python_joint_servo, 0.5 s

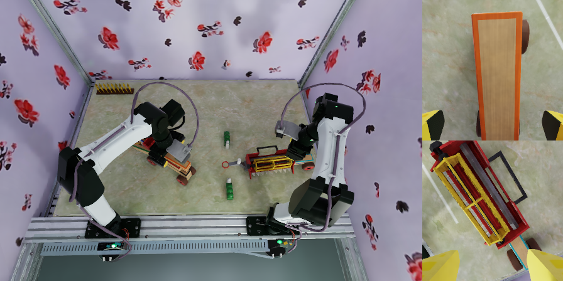R joints -21 83 85 -90 -12 -86, 237 -355 208, 11 19 -98, 91 -42 2, 55. L joints -39 100 90 -77 8 85, 243 81 146, -6 -14 -99, -83 55 -3, 81. Camera -121 -44 912, 48 -3 -88, -2 -100 2
right.servo_j([-0.361, 1.452, 1.486, -1.566, -0.215, -1.497])
right.gripper.move(0.055)
left.servo_j([-0.672, 1.749, 1.567, -1.345, 0.148, 1.487])
left.gripper.move(0.081)

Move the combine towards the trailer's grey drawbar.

right.servo_j([-0.368, 1.439, 1.481, -1.593, -0.257, -1.515])
right.gripper.move(0.054)
left.servo_j([-0.677, 1.753, 1.552, -1.353, 0.167, 1.494])
